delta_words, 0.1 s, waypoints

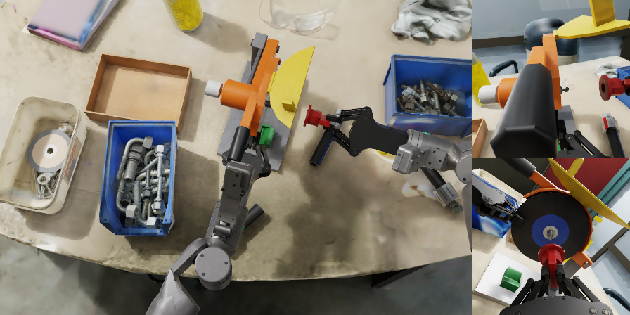R 168 920 400, -95 0 31, 24 -63 74, 10. L 35 936 380, 29 5 95, 96 0 -29, 3. Camera 1100, 0 94 34, 100 0 0

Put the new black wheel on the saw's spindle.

R left 3 away 1 close 10 L right 0 tipaway 0 close 3
